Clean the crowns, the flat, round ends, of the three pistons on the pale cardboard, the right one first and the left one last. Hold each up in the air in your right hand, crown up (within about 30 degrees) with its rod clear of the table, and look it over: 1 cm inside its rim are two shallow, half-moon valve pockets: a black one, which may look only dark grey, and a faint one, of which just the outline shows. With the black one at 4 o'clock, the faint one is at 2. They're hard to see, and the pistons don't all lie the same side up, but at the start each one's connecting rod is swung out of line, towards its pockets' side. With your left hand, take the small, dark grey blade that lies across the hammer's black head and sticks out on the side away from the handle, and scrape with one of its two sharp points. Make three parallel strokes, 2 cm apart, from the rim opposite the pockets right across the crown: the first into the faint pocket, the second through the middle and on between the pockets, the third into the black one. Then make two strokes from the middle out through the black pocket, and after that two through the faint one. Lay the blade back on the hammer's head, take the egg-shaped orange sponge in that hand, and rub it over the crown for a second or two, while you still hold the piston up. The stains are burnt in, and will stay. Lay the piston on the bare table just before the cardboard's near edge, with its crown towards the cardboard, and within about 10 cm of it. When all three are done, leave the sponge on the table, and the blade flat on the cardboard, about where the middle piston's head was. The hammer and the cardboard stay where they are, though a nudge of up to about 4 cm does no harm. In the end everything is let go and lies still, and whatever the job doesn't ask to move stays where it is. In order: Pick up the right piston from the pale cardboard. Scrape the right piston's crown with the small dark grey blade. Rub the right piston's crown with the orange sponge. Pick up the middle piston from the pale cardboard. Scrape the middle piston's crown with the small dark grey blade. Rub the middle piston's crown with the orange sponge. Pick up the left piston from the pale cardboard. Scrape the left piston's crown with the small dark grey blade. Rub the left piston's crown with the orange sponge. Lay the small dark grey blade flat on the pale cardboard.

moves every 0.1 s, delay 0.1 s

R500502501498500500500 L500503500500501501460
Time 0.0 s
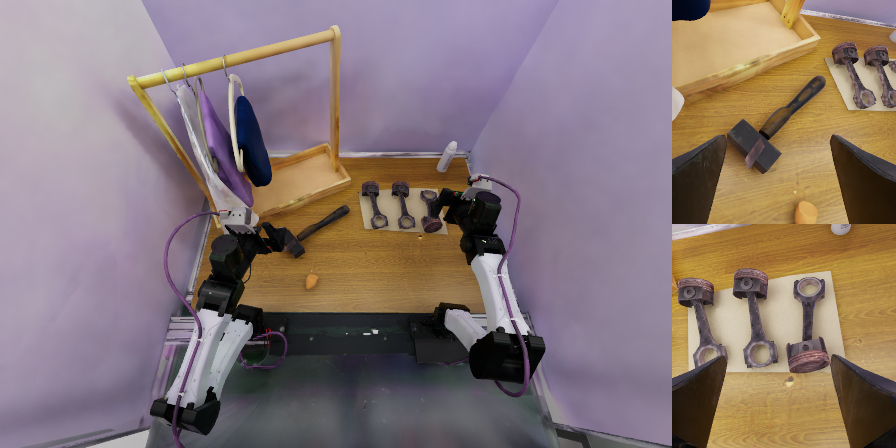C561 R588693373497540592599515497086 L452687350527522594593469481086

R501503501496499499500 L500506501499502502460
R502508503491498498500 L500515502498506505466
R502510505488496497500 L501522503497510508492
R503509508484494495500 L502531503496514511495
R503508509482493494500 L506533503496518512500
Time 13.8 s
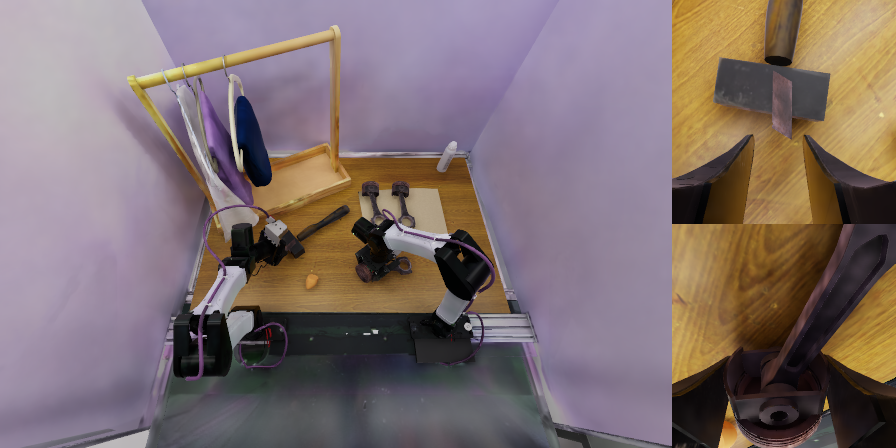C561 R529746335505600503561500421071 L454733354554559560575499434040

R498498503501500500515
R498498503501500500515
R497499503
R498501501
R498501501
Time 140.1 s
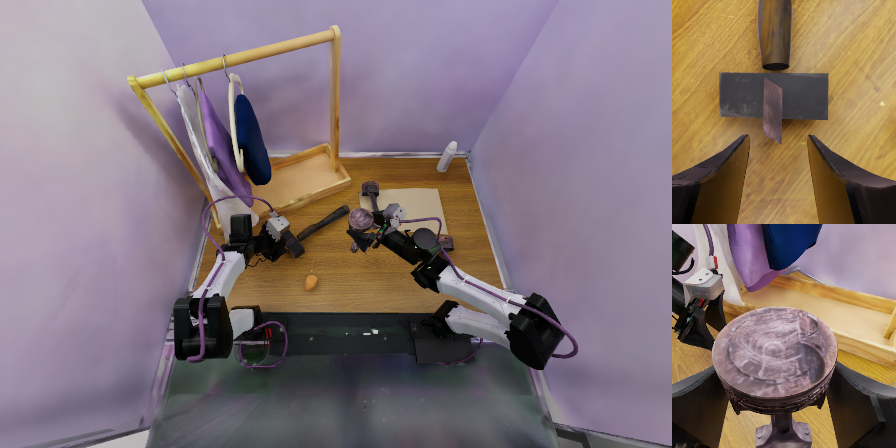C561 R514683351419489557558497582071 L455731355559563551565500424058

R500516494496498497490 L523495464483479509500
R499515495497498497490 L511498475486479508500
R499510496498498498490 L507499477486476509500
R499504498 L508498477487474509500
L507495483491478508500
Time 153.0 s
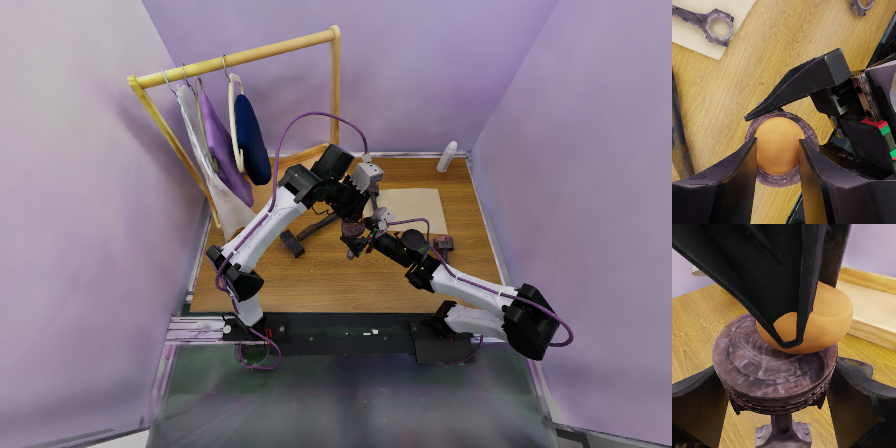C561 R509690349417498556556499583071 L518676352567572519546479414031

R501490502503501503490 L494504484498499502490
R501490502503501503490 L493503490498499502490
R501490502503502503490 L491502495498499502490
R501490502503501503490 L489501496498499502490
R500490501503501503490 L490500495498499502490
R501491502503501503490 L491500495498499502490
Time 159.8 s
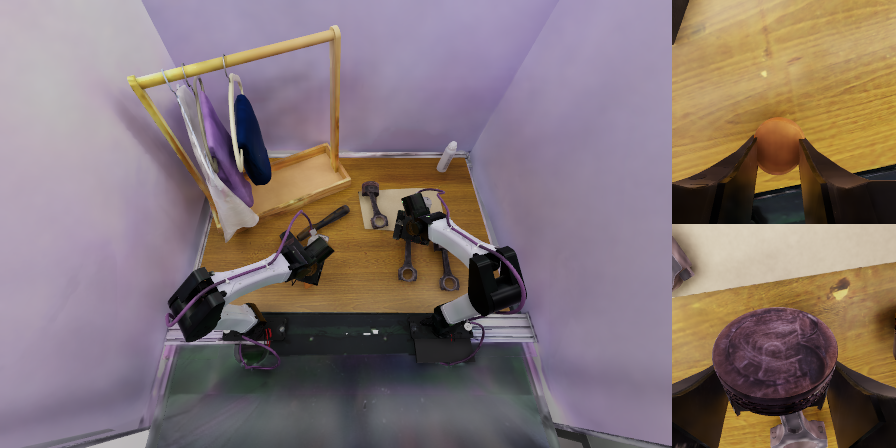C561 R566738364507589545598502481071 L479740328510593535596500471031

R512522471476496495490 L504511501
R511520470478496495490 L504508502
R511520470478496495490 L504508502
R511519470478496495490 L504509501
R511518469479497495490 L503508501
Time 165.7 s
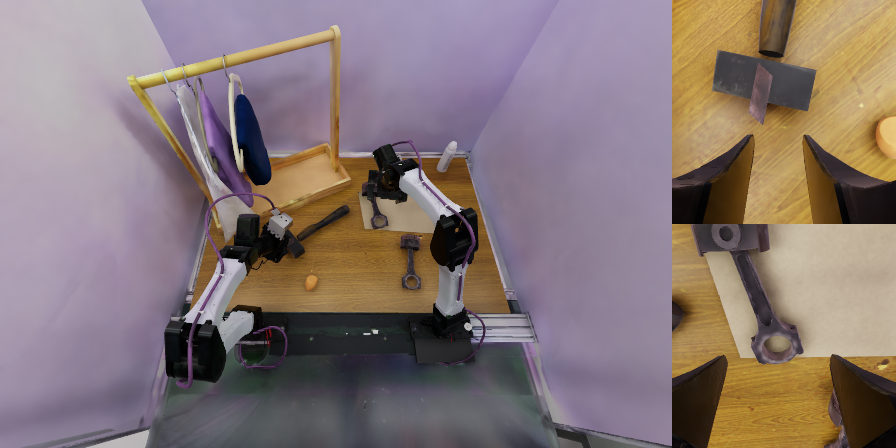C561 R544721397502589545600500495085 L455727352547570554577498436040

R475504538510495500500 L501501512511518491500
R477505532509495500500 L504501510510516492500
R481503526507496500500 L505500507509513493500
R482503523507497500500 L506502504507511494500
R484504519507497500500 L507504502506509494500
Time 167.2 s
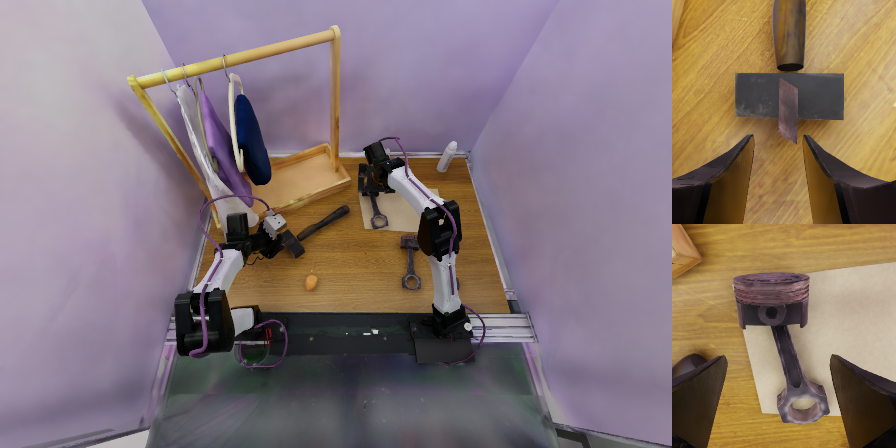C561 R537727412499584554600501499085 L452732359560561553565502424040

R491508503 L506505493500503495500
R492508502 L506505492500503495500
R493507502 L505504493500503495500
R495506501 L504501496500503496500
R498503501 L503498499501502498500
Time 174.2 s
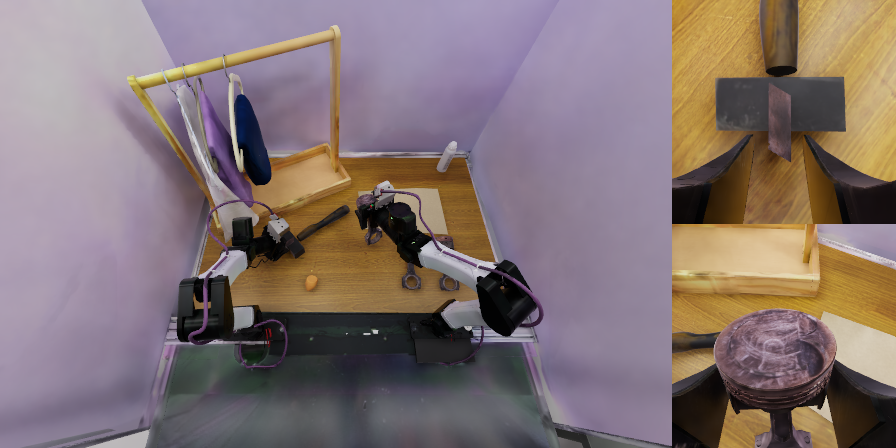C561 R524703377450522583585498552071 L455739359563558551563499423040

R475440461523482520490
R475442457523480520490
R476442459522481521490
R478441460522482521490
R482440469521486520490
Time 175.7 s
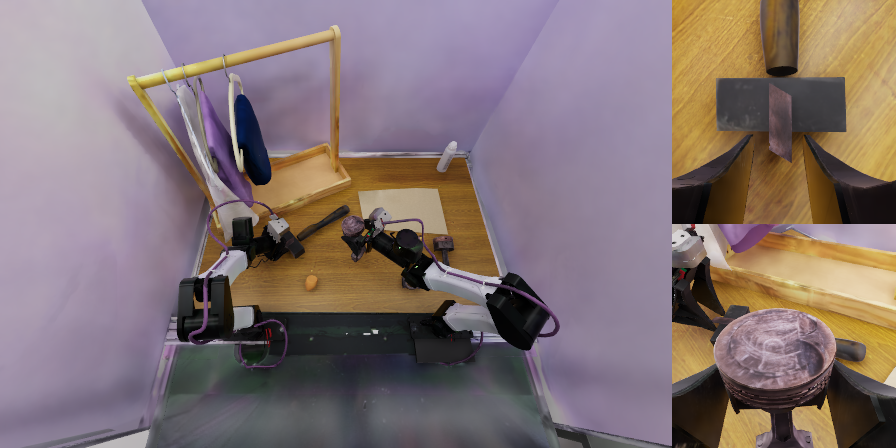C561 R510700354421504561561500579071 L455739359563558551563499423040

R497447483515495518490
R498447486514496517490
R498447487514496517490
R499447488514496517490
R499448488514497517490
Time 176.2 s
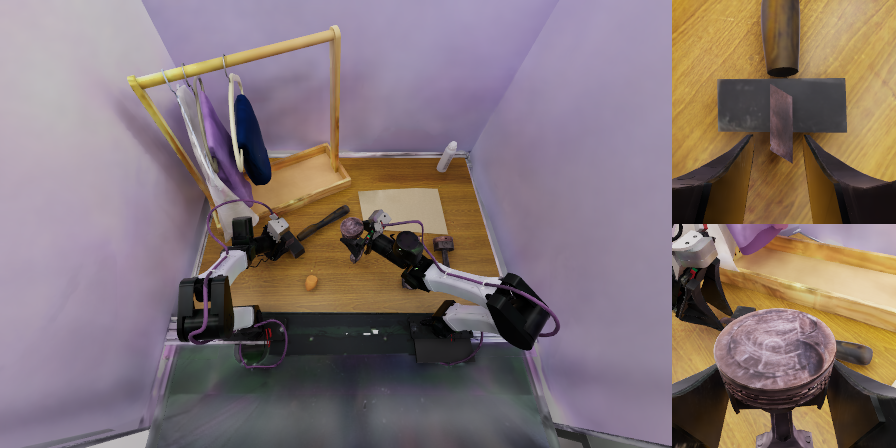C561 R510699352419502559559500581071 L455738359563558551563499423040

R499449489514497516490
R498455492512497515490
R499465497509499512490
R500476500507500509490
R501484501505501506490
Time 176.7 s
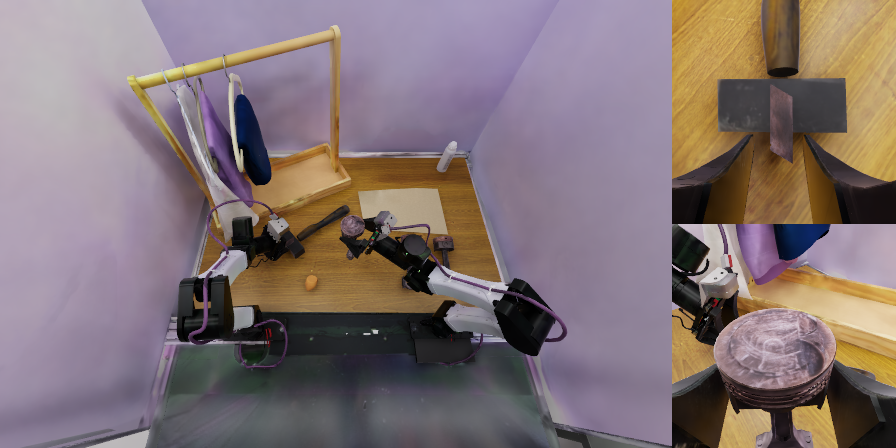C561 R509690349418489556556499583071 L455738359563558551563499423040

R501488501504501504490
R501492501502501503490
R500495502
R500496502
R500496502
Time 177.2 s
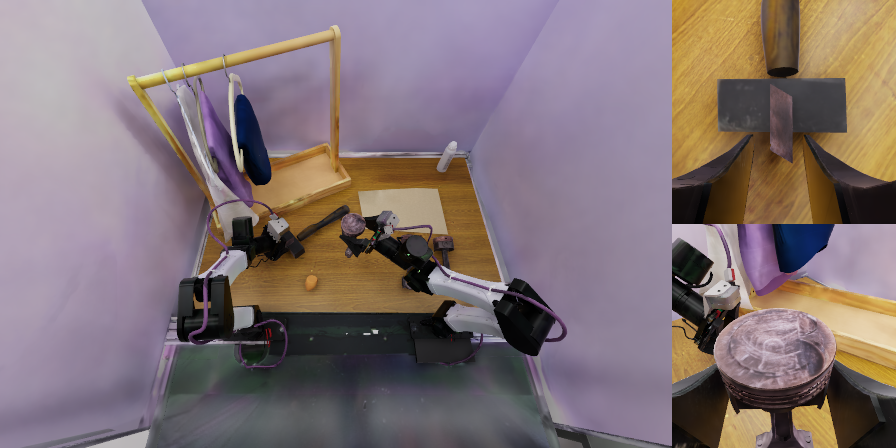C561 R509687349418485555556499583071 L455738359563558551563499423040

R500496501
R500497501
R500497501
R500497501
R500497501
R500497501
R500497501
R500497500
R500497500
R500496500
R500496500
R500496500 L500500500500500500460
R500496500 L500500500500500500460
R500496500 L500500500500500500475
R500496500 L500500500500500500484
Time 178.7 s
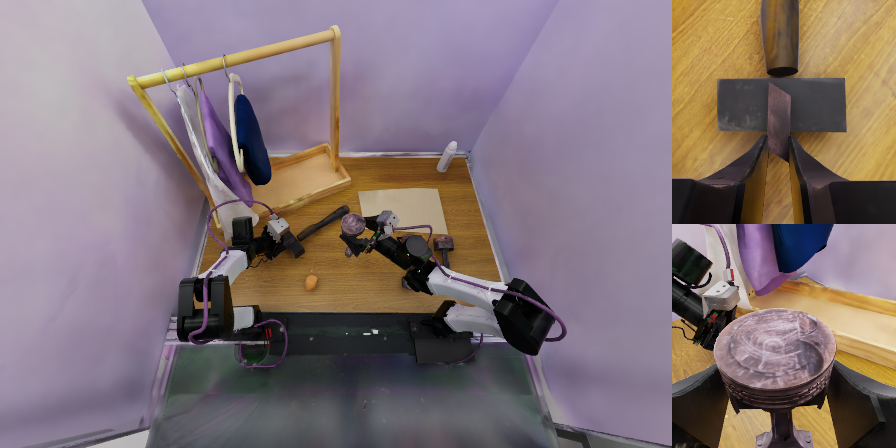C561 R509687349418485556556499583071 L455738359563558551563499423016

R500496500 L500500500500500500484
R500496500 L500500500500500500484
R500495500 L500497500
R500495500 L500494500
R500495500 L501486499
R500495500 L501477499499499499490
R500495500 L503468497496497497490
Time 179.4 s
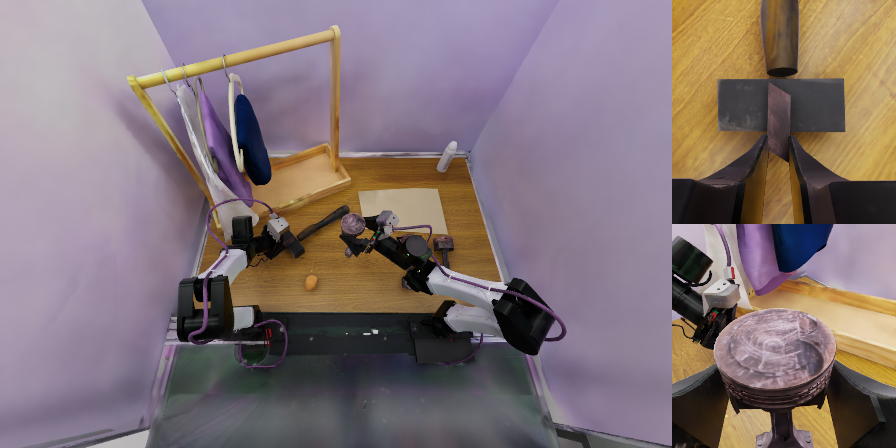C561 R509688349418485556556499583071 L455737359563559550563498423016

R500495500 L506461496493495495490
R500495500 L509460491486492493490
R500495500 L512463486481489491490
R500495500 L512465483477487489490
R500495500 L512466480474485488490
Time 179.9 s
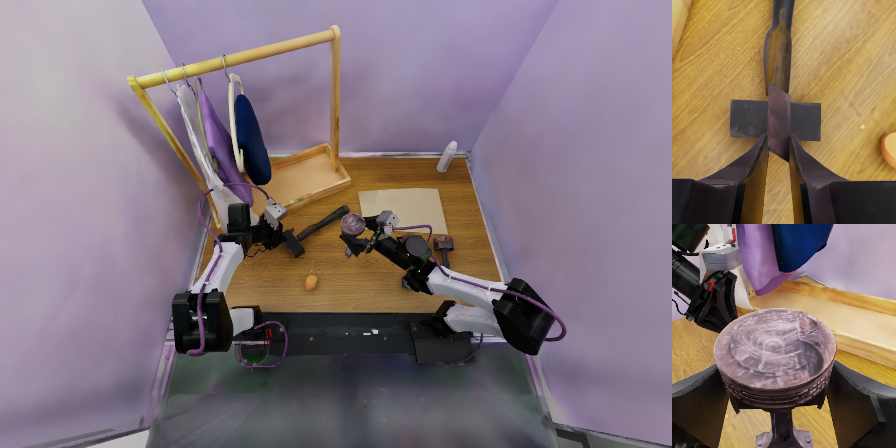C561 R509688349418485556556499583071 L458722360564559550567488427016

R500495500 L512465480473484488490
R500495500 L513464480473484488490
R500495500 L513464480474485488490
R500495500 L512465480473485488490
R500495500 L512466481473485489490
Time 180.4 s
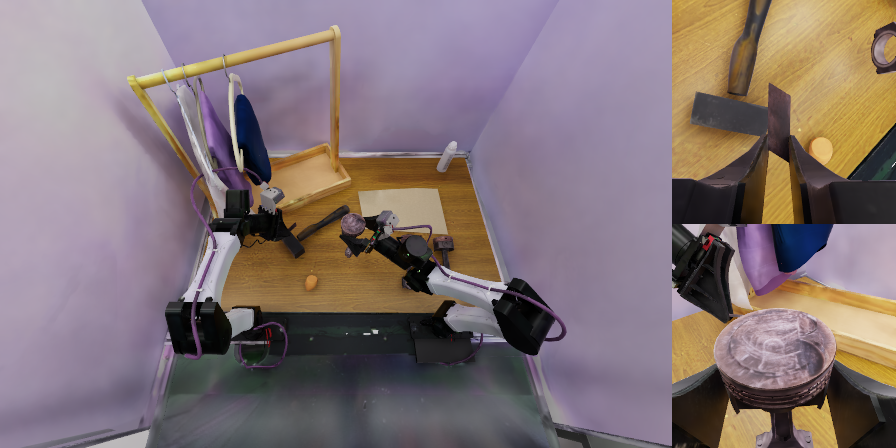C561 R509688349418485556556499583071 L462706357565562544574461445016

R500495500 L513466482472485488490
R500495500 L514467482472485488490
R500495500 L514467482471485488490
R500495500 L516467481472485488490
R500495500 L518467480472485487490
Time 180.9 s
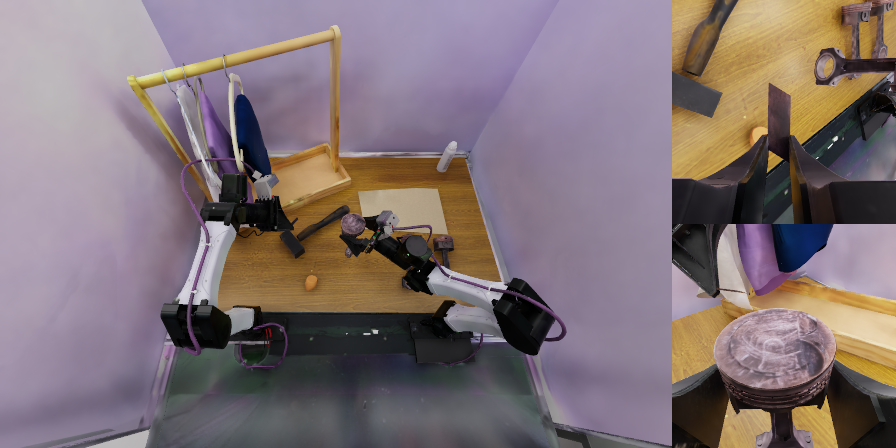C561 R509688349418485556556499583071 L467691353566564539575440470016

R500495500 L522470477472486487490
R500495500 L526472475472486486490
R500495500 L532474473473486486490
R500495500 L535476472473485486490
R500496500 L525481479480488490490
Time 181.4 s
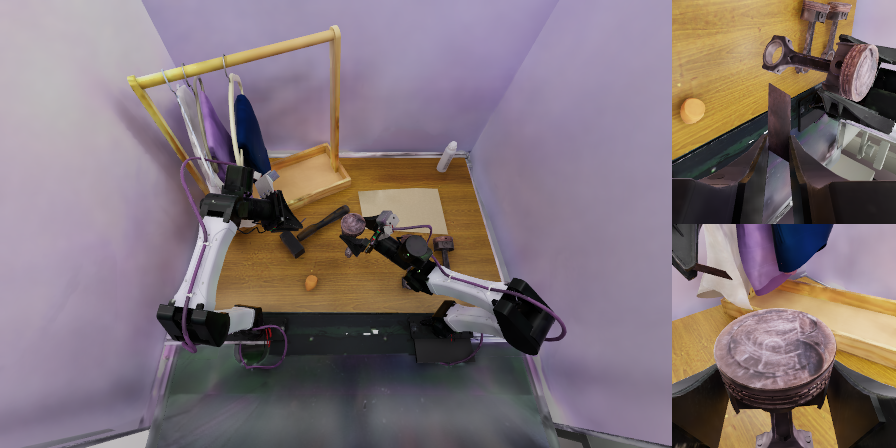C561 R509688349418485556556499583071 L476681347570565530568427501016

R500496500 L524478480482487490490
R500495500 L524475481483486490490
R500496500 L520480485487488492490
R500496500 L523477484486488492490
R500496500 L524475487485485491490
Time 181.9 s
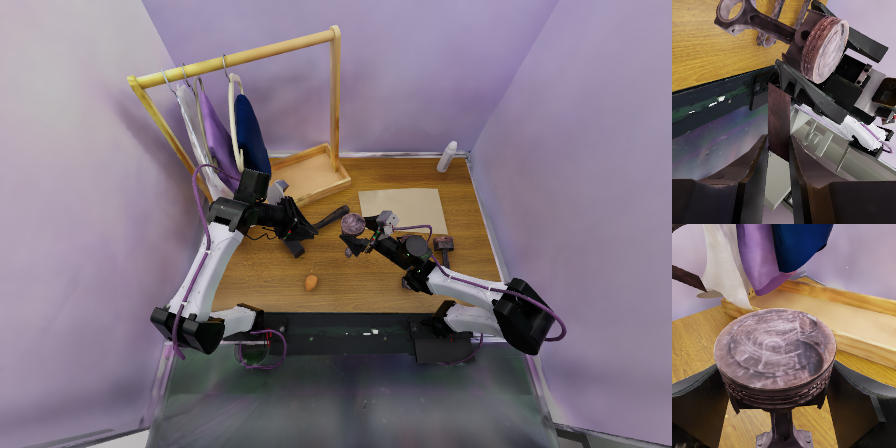C561 R509688349418485556556499583071 L486675338574564522558423527016

R500496500 L520479491489488493490
R500495500 L522478491489487492490
R500496500 L522478494489486492490
R500496500 L519480497492488493490
R500496500 L519483504494489493490
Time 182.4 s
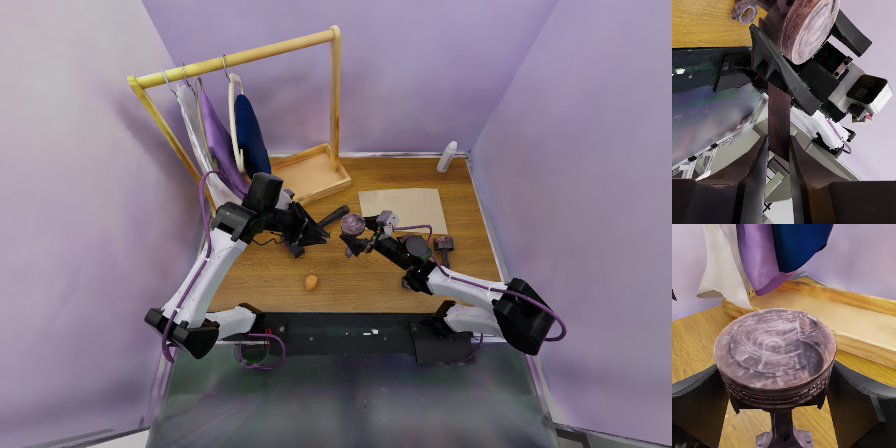C561 R509688349418485556556499583071 L495670332575563518550427547016

R500496500 L516487514495489493490
R500496500 L513490515498491494490
R500496500 L511494516500494495490
R500496500 L509499519501495497490
R500495500 L507501519502497498490
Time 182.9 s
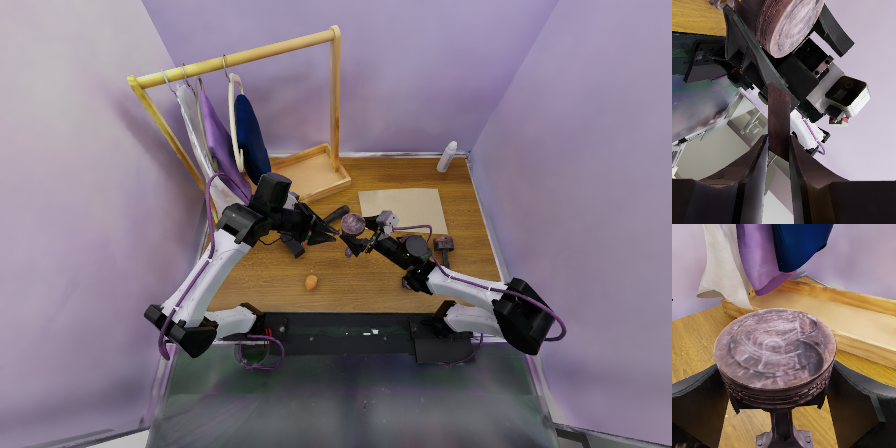C561 R509688349418485556556499583071 L500667333577560520541429556016

R500495500 L506502519502497499490
R500495500 L505501517503498499490
R500495500 L503499514503498498490
R500495500 L503498514504498498490
R500495500 L503497514504498498490
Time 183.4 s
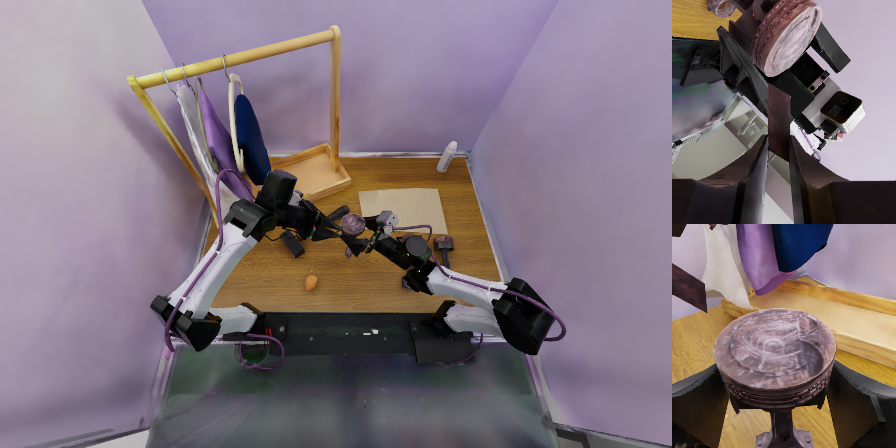C561 R509688349418485556556499583071 L503670336577561519541430558016

R500495500 L503498514504498498490
R500495500 L502498512504498498490
R500495500 L501496510504498498490
R500495500 L500495509504498498490
R500495500 L499496508503498498490
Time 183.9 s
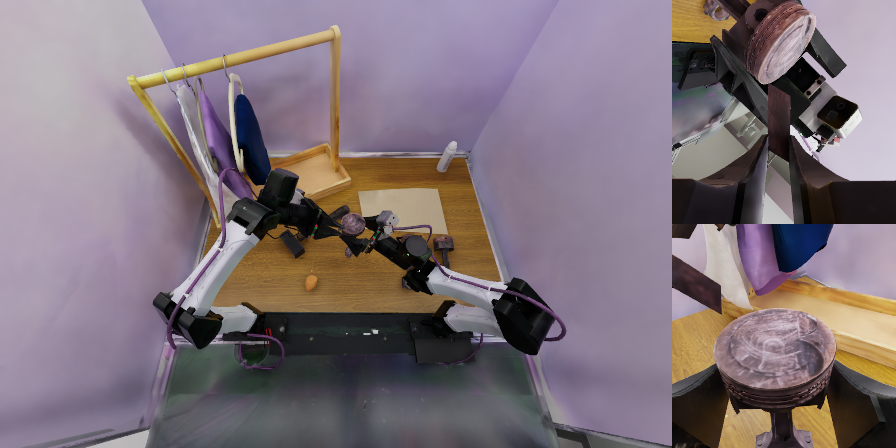C561 R509688349418485556556499583071 L504670338577561519541429558016

R501495500 L499496508503498498490
R500495500 L499497507503498499490
R500495500 L499498505
R501495500 L499499503
R500495500
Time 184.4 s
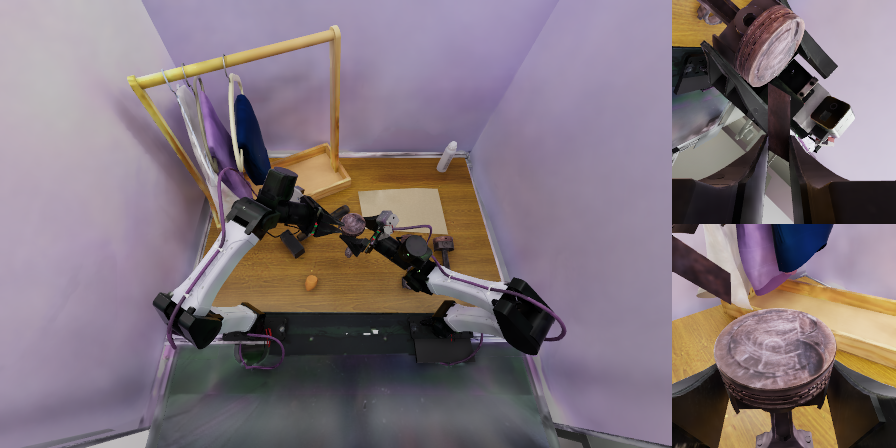C561 R509688349418485556556499583071 L504669339578559522539427556016

R500496500
R501495500
R500496500
R500496500
R500496500 L500502499498501498490
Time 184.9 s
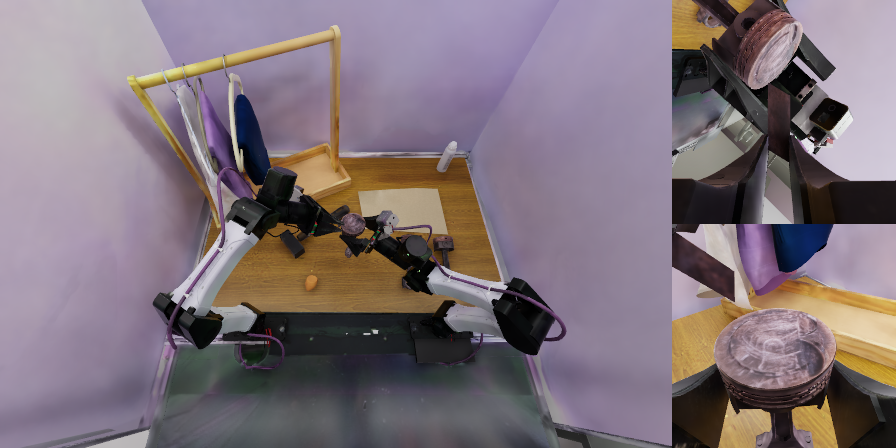C561 R509688349418485556556499583071 L503669340578559523539427556016

R500495500 L499504500497503497490
R500496500 L499506500496504496490
R500495500 L500509498494506495490
R500495500 L503518496494506496490
R500496500 L504526495495506497490
R500496500 L507523499497505498490
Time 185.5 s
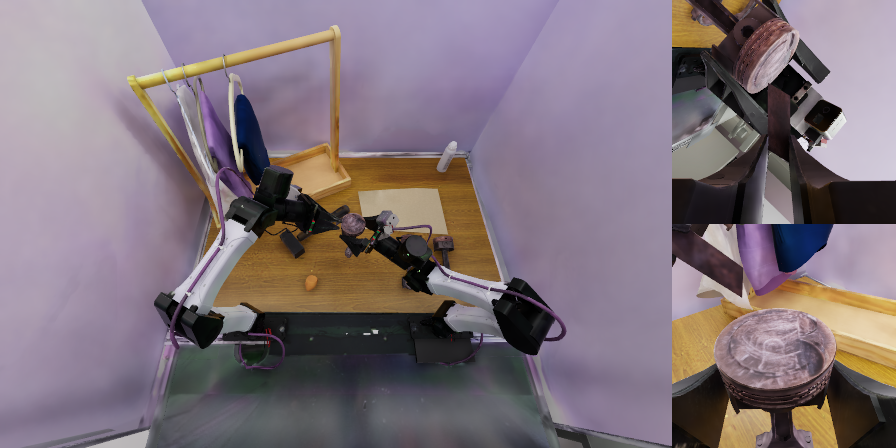C561 R509688349418485556556499583071 L502670342579557521536427558016

R500495500 L509513504499505498490
R500493499502499502490 L511507508499504499490
R500493499502499502490 L512507511498504499490
R500493499503499502490 L513506513498504500490
R500492498503499502490 L513505513498503500490
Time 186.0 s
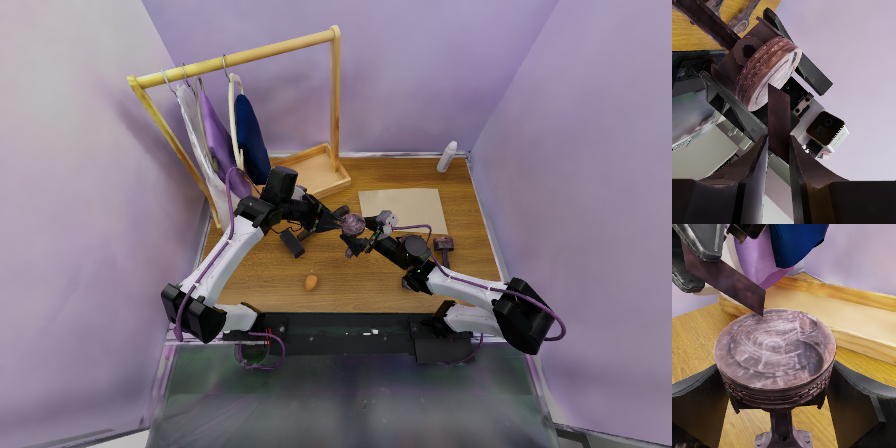C561 R509689350419487557557499582071 L505674345581555519536427558016

R500491498503499503490 L512504513
R500491498503499503490 L512504513
R500490498503499503490 L509499508
R500490499503499503490 L507494503
R501491500503500503490 L503487498
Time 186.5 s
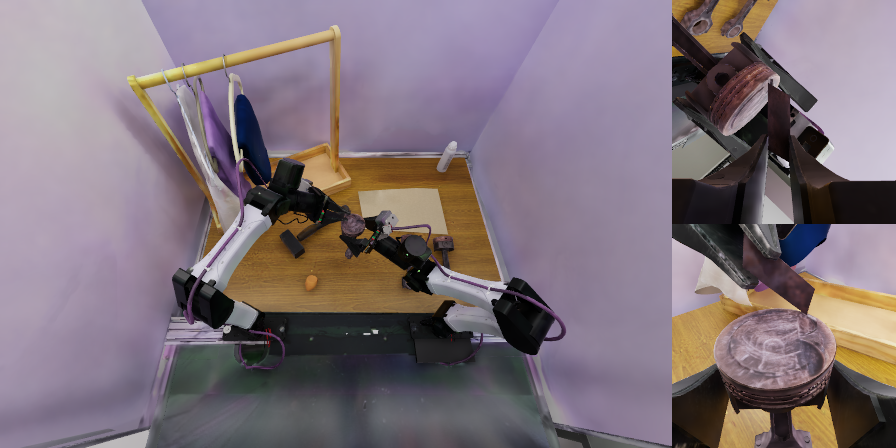C561 R509689349418486556556499583071 L509674351581555518536428559016

R501492501503501502490 L501482493
R502493502502501502490 L499488486
R502495502 L499497480497502502490
R502495502 L497505473496502502490
R502495502 L496505468497502502490
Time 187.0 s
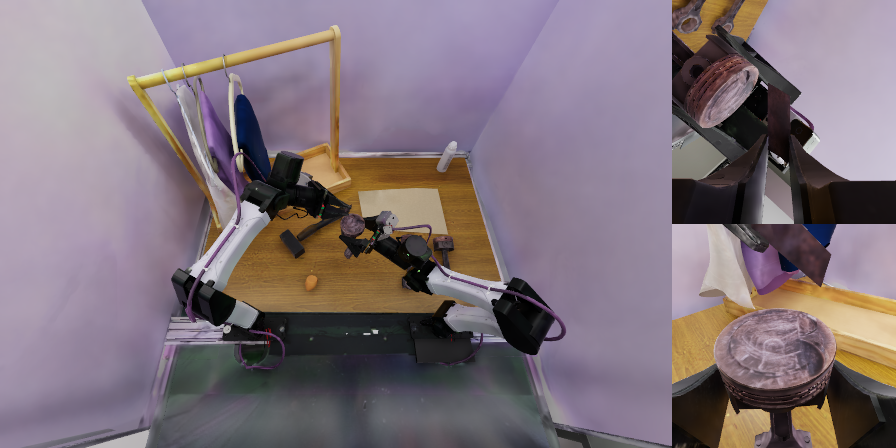C561 R508688349418485555555499583071 L509668352582554520535426557016

R502495502 L496504464497502502490
R502495502 L498503470498502501490
R502495501 L498506475497501502490
R501495501 L498511479496501502490
R501495500 L499512480496501502490
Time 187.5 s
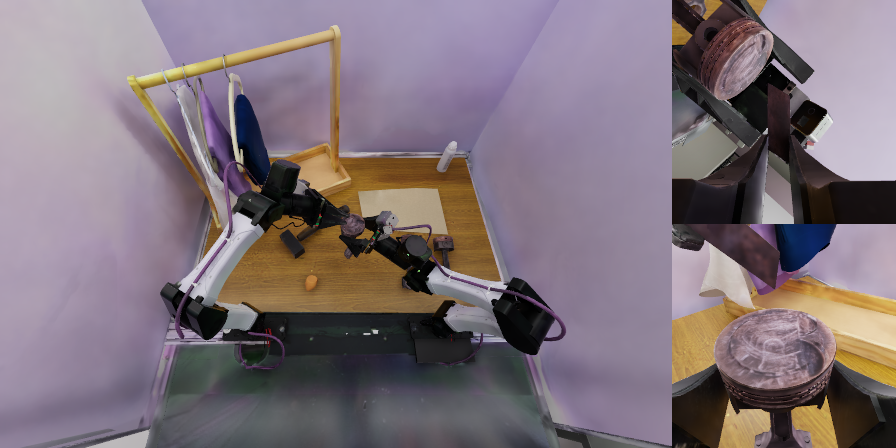C561 R508688349418485555555499583071 L507667344582554520535426557016

R501495501 L499510480497502502490
R501495500 L499508481498502501490
R501495500 L498508483
R500495500 L498510483498502501490
R501495500 L499508487
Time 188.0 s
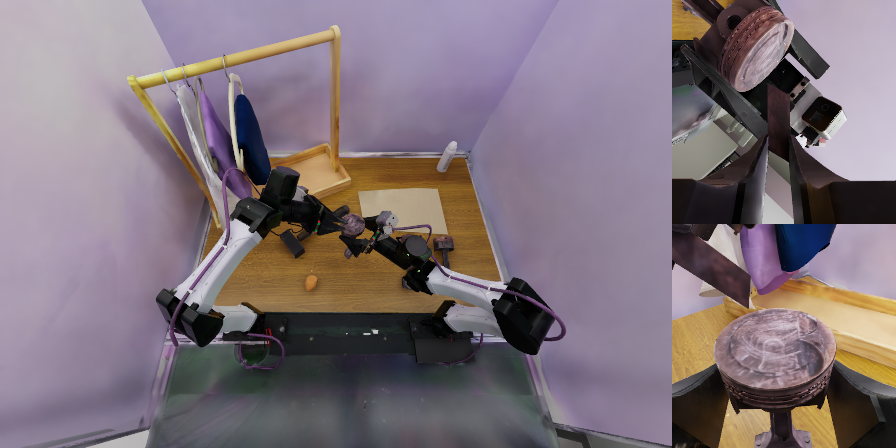C561 R508688349418485555555499583071 L506669340581555519536427558016

R500495500 L501506489
R500495500 L502505490
R500496499 L502505491
R500496500 L501505491
R500496500 L501505491
R501496500 L501504492
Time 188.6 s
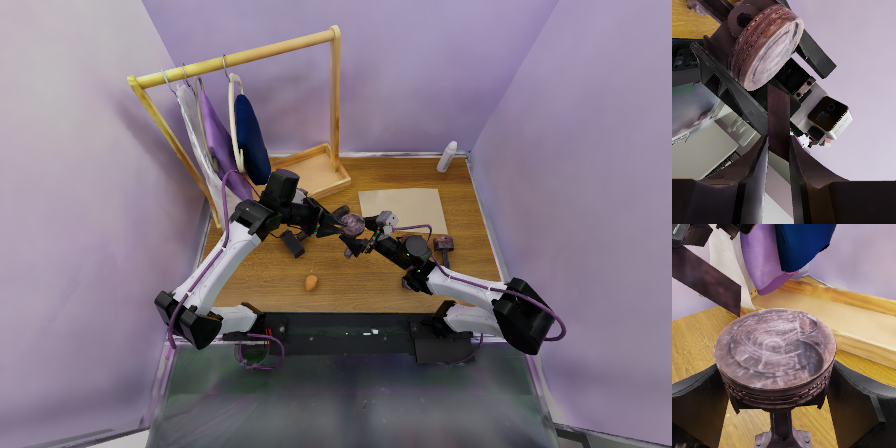C561 R508688349418485555555499583071 L506670339581556519536428559016

R500496500 L501502494
R500496500 L500500497
R500496500
R500497500
R500496500
R500496500
R500496500 L501508499500500499490
R500497500 L502516497501499499490
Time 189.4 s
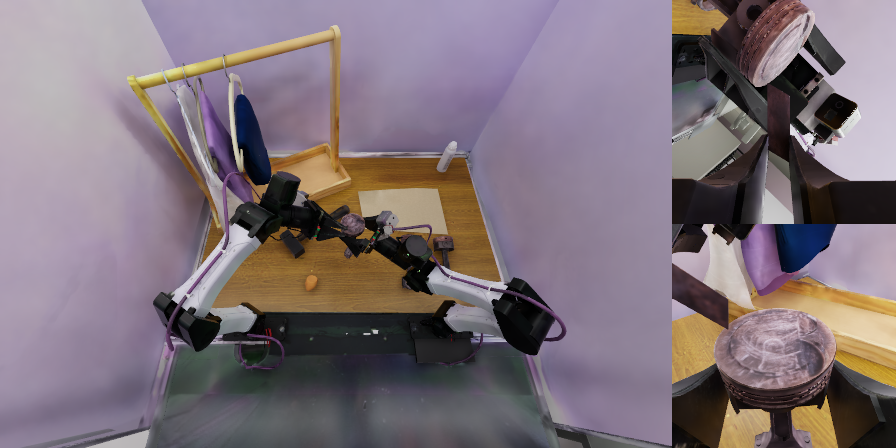C561 R508688349418485555555499583071 L506671337581556517537428558016

R500497500 L506514503
R500495500 L509508509
R501494500 L513507516
R500494500 L515507523
R500493499502500502490 L516506526
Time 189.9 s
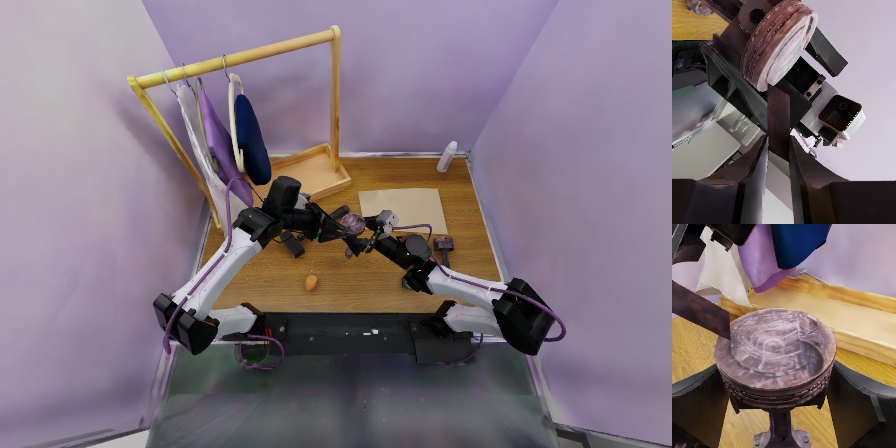C561 R509689350418486556557499582071 L508673338583553519535425556016

R498492496503499503490 L515505527
R497491496503498503490 L514504527
R497490495503498503490 L514503527
R497490495503498503490 L510498521
R497490495503498503490 L506493515
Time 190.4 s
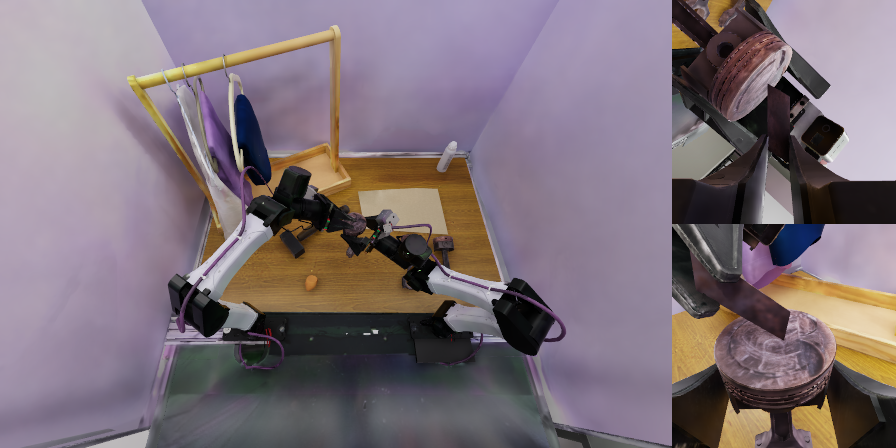C561 R510689350419487557558499581071 L513674346582554518536427558016

R498490496503498503490 L501486508
R500491499503499503490 L498480503
R502492502502501503490 L497484496
R503494503502502502490 L497492491
R503495503501502502490 L496500483
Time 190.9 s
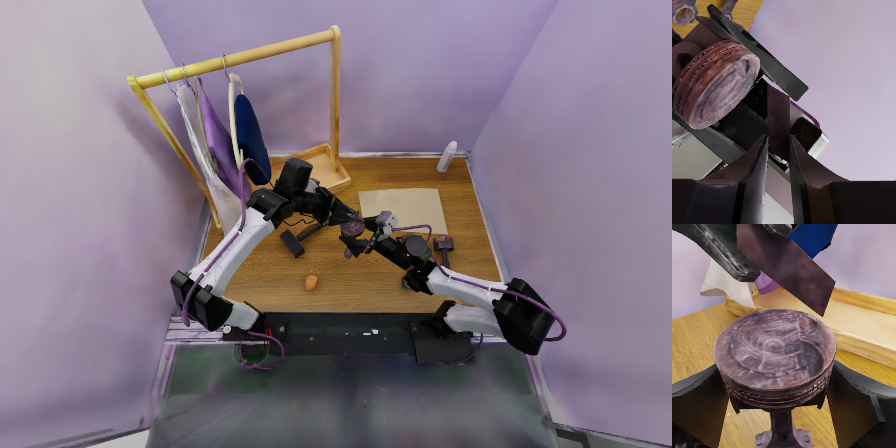C561 R508688348417485554555498583071 L514669347582553519535426557016

R503496503 L496499477
R502496503 L495499475
R502497503 L496499482
R502497502 L496503488
R502497502 L496507491497498502490
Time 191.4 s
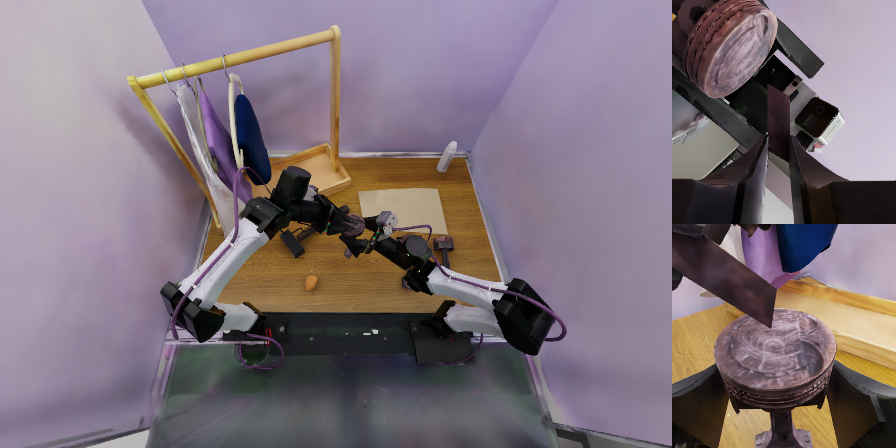C561 R508687348417485554555498583071 L513668340583553518536425556016

R502497502 L497508492497498502490
R501497502 L497505491
R501497501 L497502492
R500497500 L497503493
R500497500 L497505494
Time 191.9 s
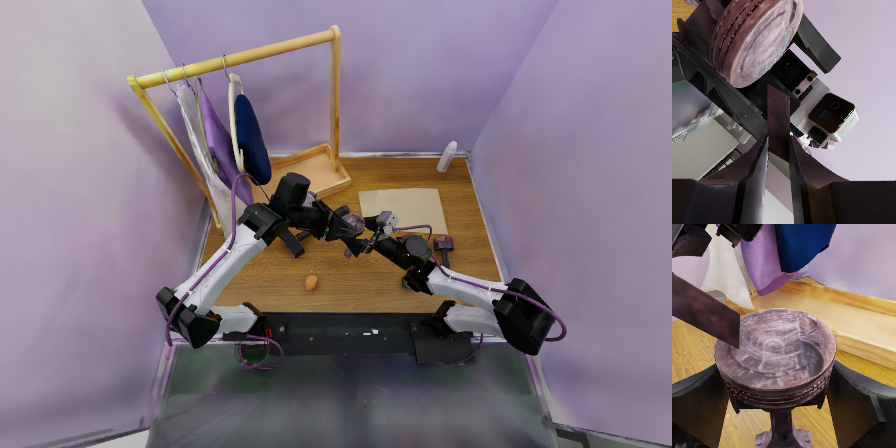C561 R509687349418485555556499583071 L512670336582554518536427558016

R500497500 L498504497
R500497500 L499502499
R500497500
R500497500
R500497500
R500497500
R500497499
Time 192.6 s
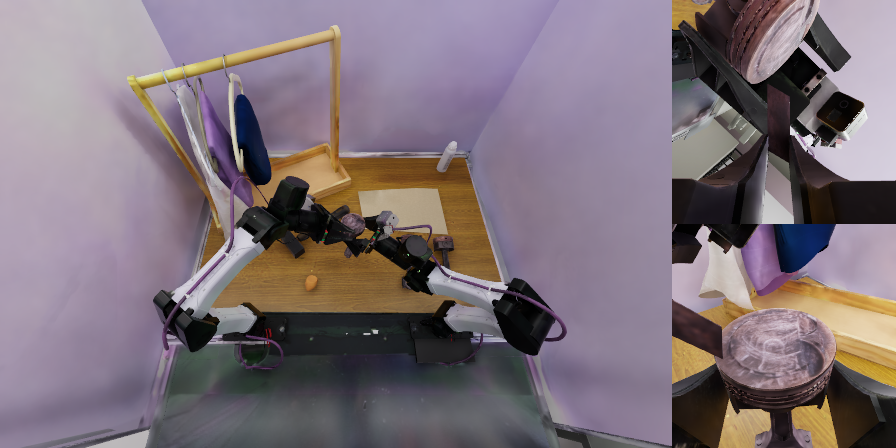C561 R509687349418485555556499583071 L511671335582555518536427559016

R500497500
R500497500
R500497500
R500497499
R500497499
R500497500
R500497500 L501507501
R500497500 L501514502500501501490
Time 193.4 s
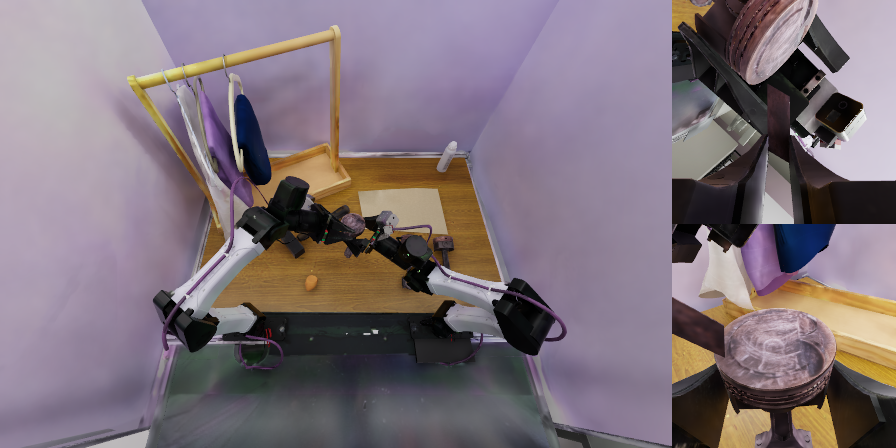C561 R509687349418485555556499583071 L511671335581555519536427558016

R500497500 L504515506
R500497500 L506510510
R500496500 L509509515
R500496500 L511509519
R500496499 L512508521
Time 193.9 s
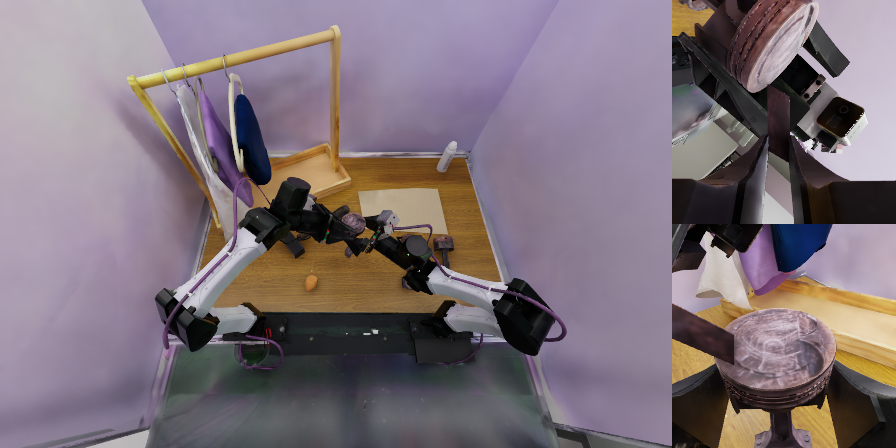C561 R509688349419485556557499582071 L512672337582554519535426558016

R499495498 L511507522
R498494498502499502490 L510507521
R498494497503499502490 L510506521
R498493497503499502490 L507501516
R498493497503499502490 L503496512
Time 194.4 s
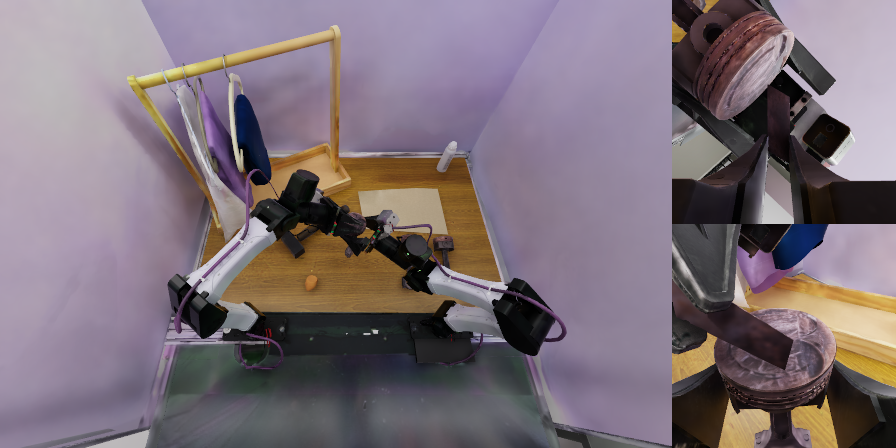C561 R509688350419486557558499582071 L517673342582554517536427558016

R498493497503499502490 L500489507
R499494498502499502490 L497483503
R500496499 L492488503500504502490
R500497500 L489497503499508502490
R501497500 L484507504498514503490
